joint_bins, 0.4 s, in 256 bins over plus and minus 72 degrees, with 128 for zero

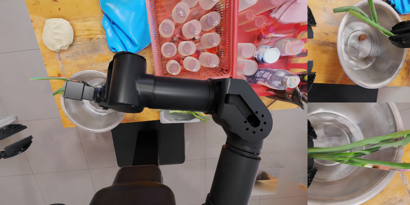R joints -81 -18 83 -99 -113 67 -22, 305 115 115, -13 45 -89, 91 -30 -28, 14. L joints 68 49 76 -129 28 11 -90, 206 393 223, 11 -60 -79, -98 -17 0, 32. Camera 451 -108 738, -31 4 -95, -9 -100 -1

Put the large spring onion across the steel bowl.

126 127 127 127 125 129 127 90 128 128 128 128 128 128 128 103
